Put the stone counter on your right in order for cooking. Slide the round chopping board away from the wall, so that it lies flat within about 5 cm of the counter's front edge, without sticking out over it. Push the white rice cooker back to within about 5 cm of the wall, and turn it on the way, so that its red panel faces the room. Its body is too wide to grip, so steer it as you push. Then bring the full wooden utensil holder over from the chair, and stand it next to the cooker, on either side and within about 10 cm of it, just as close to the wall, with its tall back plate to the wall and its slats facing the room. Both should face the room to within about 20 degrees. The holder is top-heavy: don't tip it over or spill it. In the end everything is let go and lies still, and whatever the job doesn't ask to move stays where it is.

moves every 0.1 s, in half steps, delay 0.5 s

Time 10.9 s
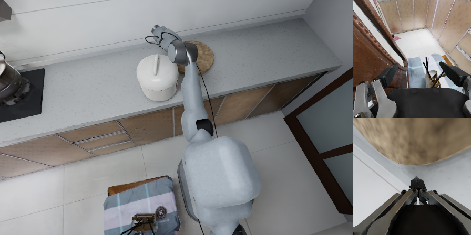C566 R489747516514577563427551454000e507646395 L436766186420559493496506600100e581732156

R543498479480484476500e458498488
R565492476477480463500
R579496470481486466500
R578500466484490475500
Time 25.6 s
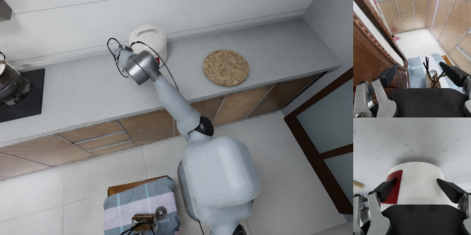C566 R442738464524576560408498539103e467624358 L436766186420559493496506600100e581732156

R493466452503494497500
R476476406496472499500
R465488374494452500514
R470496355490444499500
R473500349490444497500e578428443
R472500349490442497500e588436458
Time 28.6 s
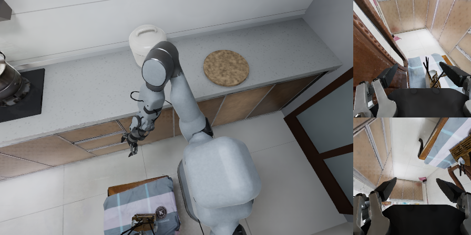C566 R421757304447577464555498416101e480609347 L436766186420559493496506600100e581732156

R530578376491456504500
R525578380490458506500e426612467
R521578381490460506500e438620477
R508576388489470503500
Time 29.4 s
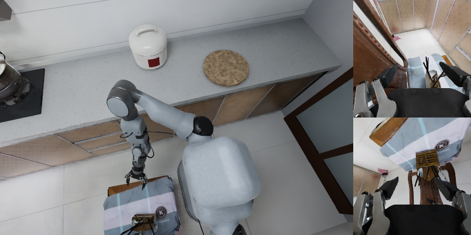C566 R434788253481567428596498472093e443647337 L436766186420559493496506600100e581732156

R493524465496494501500
R494510486
R497502495e502510509
Re501506513
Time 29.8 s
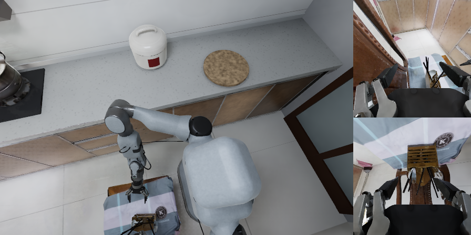C566 R435801233493562422599497489093e436665329 L436766186420559493496506600100e581732156

hold
hold
hold
hold
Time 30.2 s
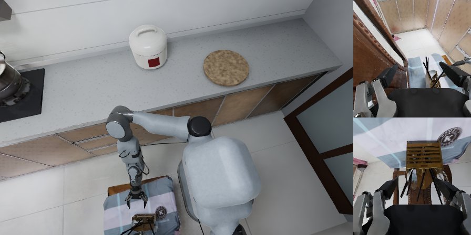C566 R434804228495561421600498492093e435672327 L436766186420559493496506600100e581732156

R496506491504498501494
R495510480506496500494
R496516462506496500494
R494524455506496500500e495526472
R499530452e496540476
R496532453
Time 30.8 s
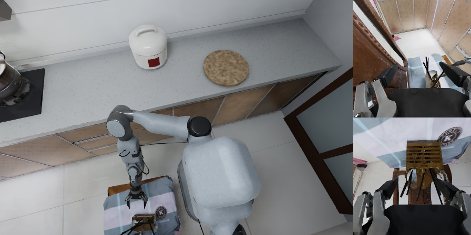C566 R434804229495562422600498492091e435673327 L436766186420559493496506600100e581732156

R500536454
R500536456
R499528466
R499522475e502534494
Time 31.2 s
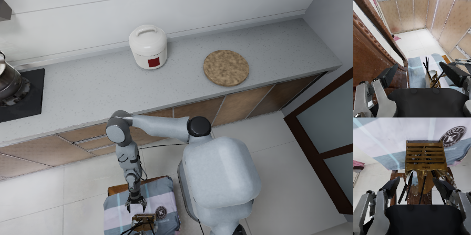C566 R433809221497565424600498494086e434676321 L436766186420559493496506600100e581732156

R498518479e502532499
R498516477
R499512483
R501508488
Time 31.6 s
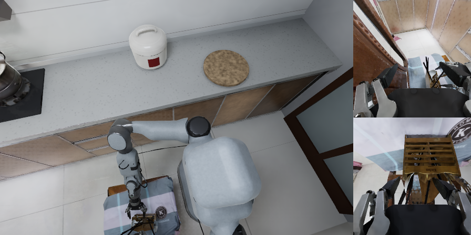C566 R434815213498565424600497495086e434684316 L436766186420559493496506600100e581732156

R500504494500502500466
R501502496500502500466
R501500498500500500475
R502500499500500500482
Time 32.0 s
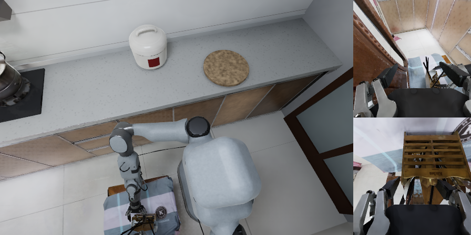C566 R433819209497565424600498495086e434689315 L436766186420559493496506600100e581732156

R502500499500500500481
R501500498500500500481
hold
hold
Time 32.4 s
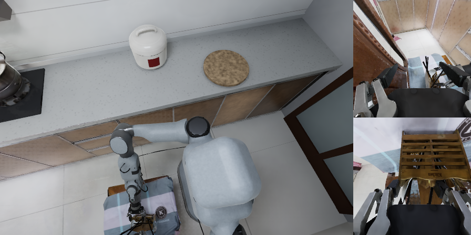C566 R433819208497565424600498494072e434689314 L436766186420559493496506600100e581732156

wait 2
R500492500
R500484500
R500466506
R495448511
R491450516496500501490
R495458519e501478542
R499476512e502492530
R499484498
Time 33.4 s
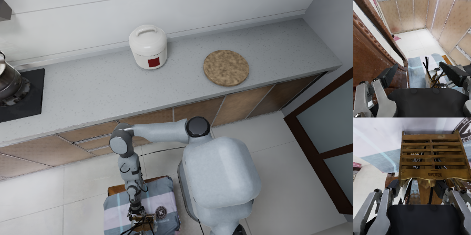C566 R434817209497566424600497494072e434687315 L436766186420559493496506600100e581732156

R499488489
R498490493
R498490493
R498490493
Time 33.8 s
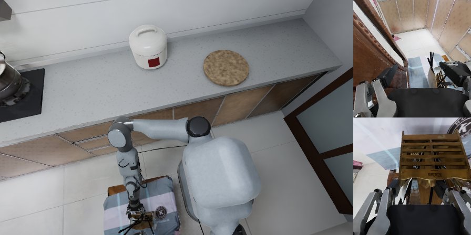C566 R433811214497565424600497494072e434683320 L436766186420559493496506600100e581732156

R497492495
R499494498
hold
hold
hold
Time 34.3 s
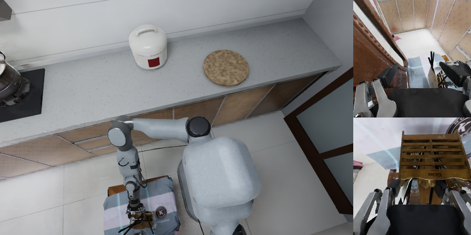C566 R433811213497565424600497494072e434683321 L436766186420559493496506600100e581732156

hold
R496494513498504501490
R495488526498506501490
R487478563498514499490
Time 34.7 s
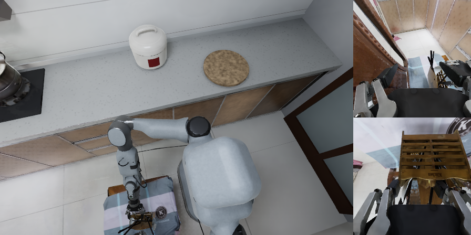C566 R433810212497564423600498494072e434682322 L436766186420559493496506600100e581732156

R482468588496518499490
R473458611496524501490
R474450615494526500490
R471434612496532499490
R465422611498536499490
R459400601498540499490
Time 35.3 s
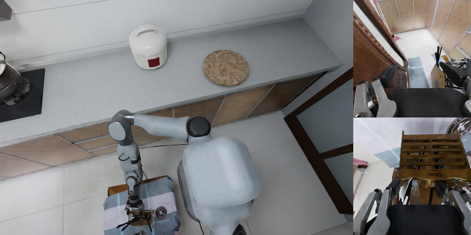C566 R430805223490562422599498485072e436678332 L436766186420559493496506600100e581732156

R456392600498544499490
R453382593498544499490
R451382592498544499490
R448378589499546502490
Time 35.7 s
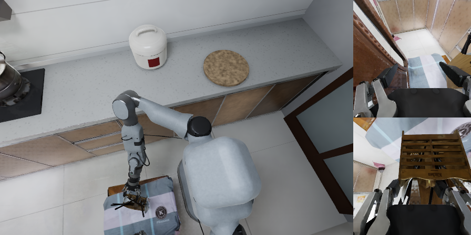C566 R422792246472559424593498464072e445668354 L436766186420559493496506600100e581732156

R448378591499546502490
R450378590498544501490
R447380593498546501490
R450386596499546502490
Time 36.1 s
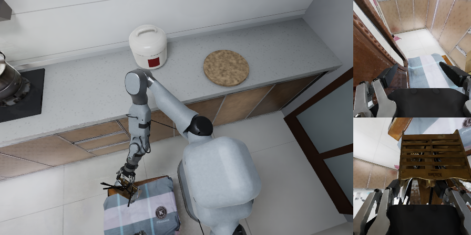C566 R411770266449559437576497436072e462657375 L436766186420559493496506600100e581732156

R456390600499544504490
R460400607499546504490
R463406612499546502490
R469414618501546502490
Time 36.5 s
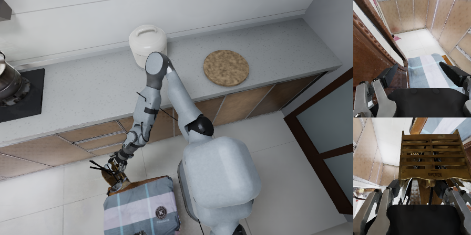C566 R400747287432560458550497413072e483655390 L436766186420559493496506600100e581732156

R467416626501548504490
R475426634499548504490
R479434642499550504490e514548508
R486444646499550502490
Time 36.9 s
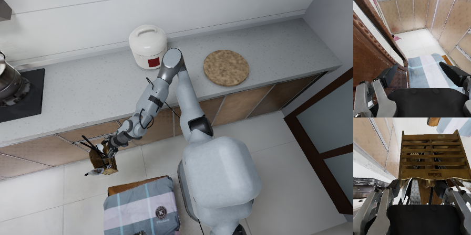C566 R393729309422560483519497402072e497663398 L436766186420559493496506600100e581732156

R491450651499550502490
R496460655499550502490
R502466658500550500490
R500476656499544502490
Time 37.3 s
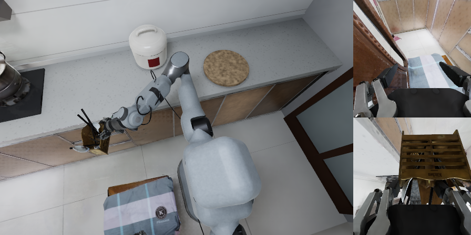C566 R389715336420559512484497401072e502673400 L436766186420559493496506600100e581732156

R503486594500526500490
R506494612499528502490e528496506
R509494588503526497490
R509492623502532501490e522478504
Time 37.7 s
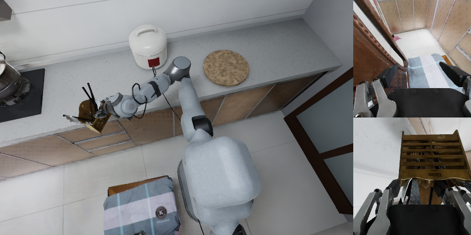C566 R389707367429559539450498413072e504680400 L436766186420559493496506600100e581732156

R506494589504528495490
R509494617504534495490e510468503
R510496652502542494490e506470502
R512498694502550494490e502478501
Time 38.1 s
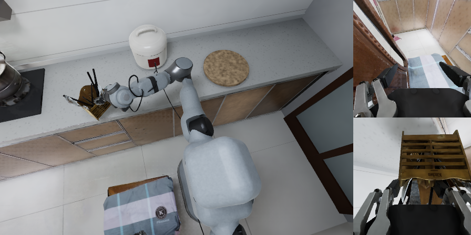C566 R389704382434558548438495421072e506681401 L436766186420559493496506600100e581732156

R516504725502552494490
R518514711501546496490
R512526674499530498490
R513532668499526498490
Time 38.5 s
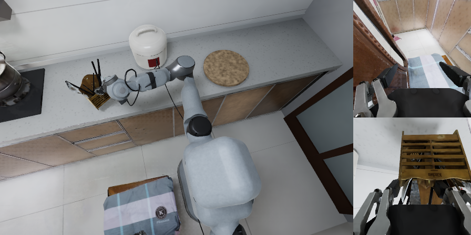C566 R390703399442558557427495432072e508679401 L436766186420559493496506600100e581732156

R517534669501524498490
R517536663501524498490
R516540650499522496490
R515542641499520496490
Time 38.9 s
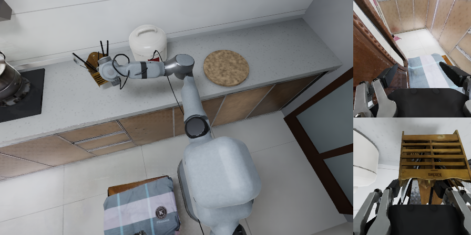C566 R392704438462558572411496456072e506677401 L436766186420559493496506600100e581732156

R513544626499518498490
R513544618498518499490e445492483
R513542595498516499490e447484483
R511530586501514498490e444484478
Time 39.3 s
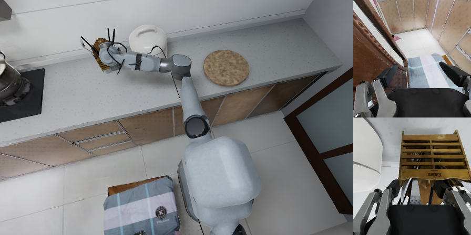C566 R393710470473558577405496469072e502679400 L436766186420559493496506600100e581732156

R516518563501510498490
R515516537501506498490
R507508519
R503506505
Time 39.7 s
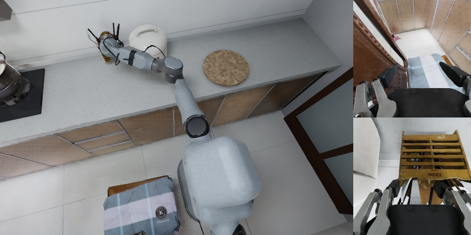C566 R393718490480559578403495478072e492680397 L436766186420559493496506600100e581732156

R502504501
hold
hold
hold
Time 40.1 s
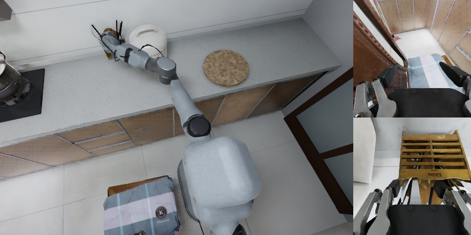C566 R395721499484559579402495483072e485679395 L436766186420559493496506600100e581732156

hold
hold
hold
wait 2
R499504502
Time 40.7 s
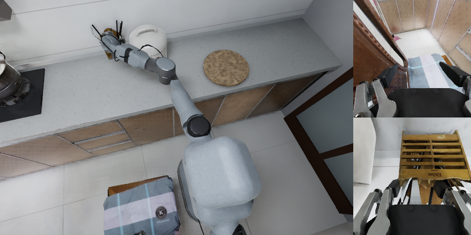C566 R395721499484559579402496483072e485679394 L436766186420559493496506600100e581732156

R499508504
R499512504
R499510504
R499510502
R499510502
R499512502
R500508500
R500500500
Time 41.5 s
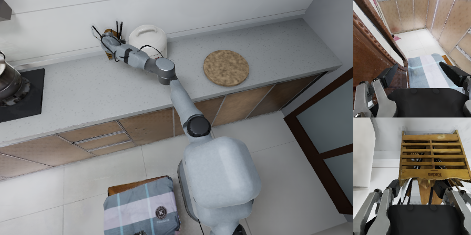C566 R395723500484559579402497483072e484679394 L436766186420559493496506600100e581732156

hold
hold
hold
hold
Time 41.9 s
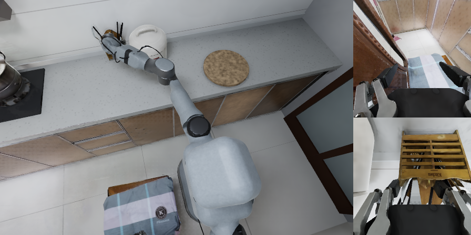C566 R395724500484558580402496483072e484679394 L436766186420559493496506600100e581732156

R500500500500500500515
R500500500500500500515
R500500500500500500513
R500502500500500500505
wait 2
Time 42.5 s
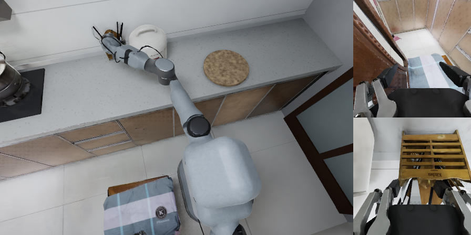C566 R395724500484558580402496483072e484679394 L436766186420559493496506600100e581732156

hold
hold
R502496494
R503492488
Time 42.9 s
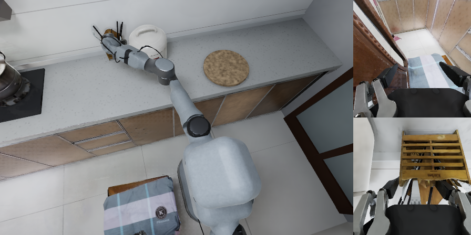C566 R395724500484558580402496483085e485679394 L436766186420559493496506600100e581732156

R505480474
R508470465
R505462454
R504460449
R504446441
R508436434
R507430431
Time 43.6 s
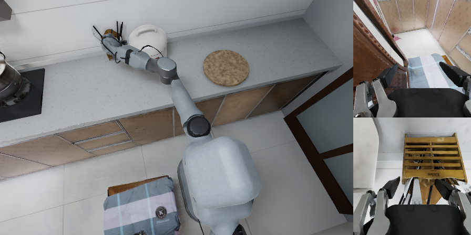C566 R397722496485559580401497484085e488679396 L436766186420559493496506600100e581732156

R506430433
R503446451
R501464467
R504482487
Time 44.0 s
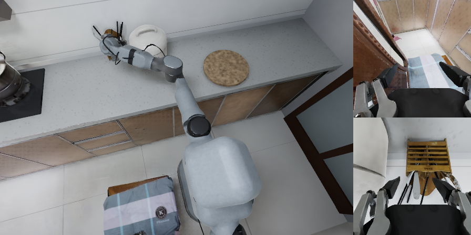C566 R400712485486559580401497484085e495678398 L436766186420559493496506600100e581732156

R501492496
R502496501
hold
hold
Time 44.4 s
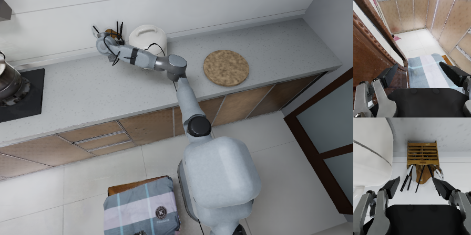C566 R401702475485558580401497483085e498678399 L436766186420559493496506600100e581732156

hold
hold
hold
hold
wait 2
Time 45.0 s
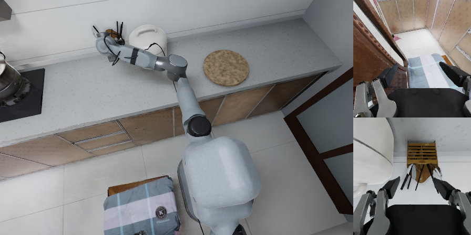C566 R401701475484558580402497483085e498678399 L436766186420559493496506600100e581732156

hold
hold
hold
hold
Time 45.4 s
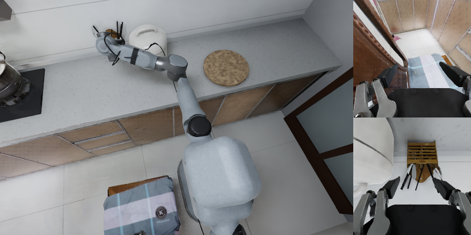C566 R401701475484558580402496483085e498678399 L436766186420559493496506600100e581732156

hold
hold
hold
hold
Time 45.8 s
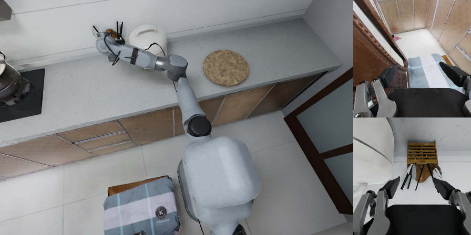C566 R401701475484558580402496483085e498678399 L436766186420559493496506600100e581732156

hold
hold
hold
hold
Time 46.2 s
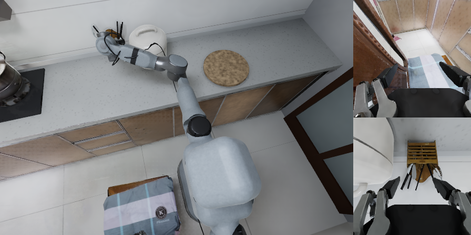C566 R401701475484558580402496483085e498678399 L436766186420559493496506600100e581732156

done
